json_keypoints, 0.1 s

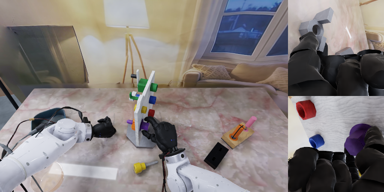R 456 -18 182, 35 93 -14, -83 24 -50, 25, tips -13 -131 179, -13 -171 182, -18 -134 104, -4 -136 98, 14 -135 95. L 547 174 29, 47 11 -88, 23 -97 0, 5, tips 20 146 188, 16 162 176, 1 131 108, 14 131 99, 30 132 94. Camera 91 -13 720, 71 0 -71, 1 -100 0
{"right": {"points": [414.3, -128.7, 199.2, 475.1, -23.0, 193.3, 437.7, -12.3, 170.8], "thumb": [-13.5, -131.3, 179.3], "index": [-13.3, -171.1, 182.5], "middle": [-17.8, -134.2, 104.3], "ring": [-4.0, -136.0, 98.0], "little": [13.6, -134.6, 95.3]}, "left": {"points": [491.1, 160.9, 133.7, 550.3, 161.6, 28.6, 544.5, 185.9, 28.5], "thumb": [20.4, 145.8, 188.0], "index": [16.0, 161.8, 176.4], "middle": [0.8, 130.7, 108.3], "ring": [13.9, 130.8, 98.7], "little": [30.1, 131.7, 94.1]}}

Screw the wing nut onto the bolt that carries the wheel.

{"right": {"points": [414.2, -128.6, 199.4, 464.7, -20.0, 187.0, 448.0, -15.3, 177.1], "thumb": [-13.5, -131.4, 179.3]}, "left": {"points": [491.9, 159.4, 148.5, 549.5, 163.0, 42.8, 544.7, 182.5, 42.8], "thumb": [19.9, 146.6, 187.8], "index": [15.9, 162.0, 176.5]}}
